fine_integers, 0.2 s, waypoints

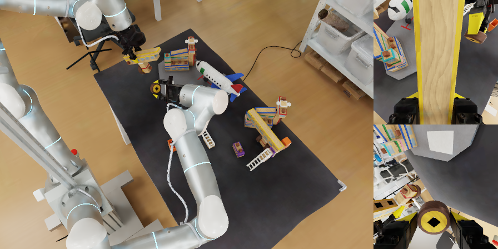R 532 161 151, -33 84 -44, -47 -55 -70, 51. L 540 342 186, 12 -25 -96, -83 -56 4, 31. Camera 181 -611 1260, 28 41 -87, 83 -56 0
53188,16114,15130,-20639,3255,6583,5122,54023,34174,18573,26177,-13844,3383,3131

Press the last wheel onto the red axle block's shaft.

52123,17122,14719,-20715,3106,6708,1106,53594,29352,17353,23777,-17306,4197,0
